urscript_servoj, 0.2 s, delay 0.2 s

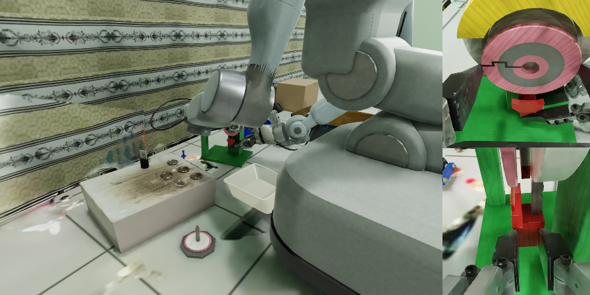R joints -68 68 -11 70 22 15 10, 441 -92 64, 85 32 -43, 35 -94 -1, 16. L joints 54 -71 4 -72 -4 -1 41, 439 -79 155, 32 -85 -42, -94 -35 0, 76. Camera -261 684 518, 64 -65 -40, -71 -70 0
servoj([-1.1937, 1.1838, -0.1921, 1.2251, 0.3867, 0.2594, 0.1803]) # right
rq_move(215) # right
servoj([0.9447, -1.2392, 0.0709, -1.2613, -0.0689, -0.0240, 0.7071]) # left
rq_move(64) # left

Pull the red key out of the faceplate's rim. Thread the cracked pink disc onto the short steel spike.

servoj([-1.1228, 1.1632, -0.2399, 1.0752, 0.3790, 0.3644, -0.0250]) # right
rq_move(255) # right
servoj([0.9878, -1.1711, 0.0449, -1.3034, -0.1003, -0.0517, 0.7290]) # left
rq_move(95) # left
